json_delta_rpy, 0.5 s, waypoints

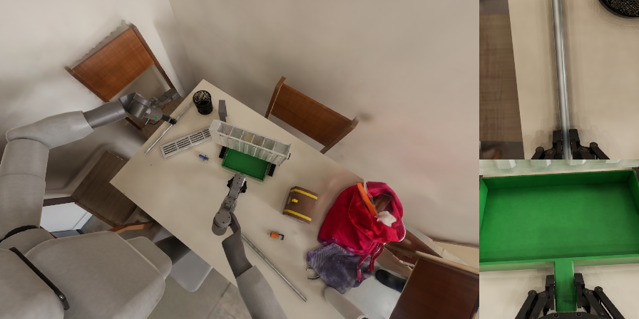R 471 -81 19, 77 21 -61, 26 -96 0, 20. L 517 378 11, 32 0 -95, -1 -100 0, 9. Camera 353 -161 871, 22 16 -96, 58 -81 0

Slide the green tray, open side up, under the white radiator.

{"right": {"position": {"x": 17.7, "y": 4.3, "z": -1.3}, "rotation": {"roll": -0.1, "pitch": 0.3, "yaw": -0.1}, "grip": 0.21}, "left": {"position": {"x": -2.1, "y": 0.4, "z": -2.7}, "rotation": {"roll": 0.1, "pitch": 0.5, "yaw": -0.2}, "grip": 0.00}}
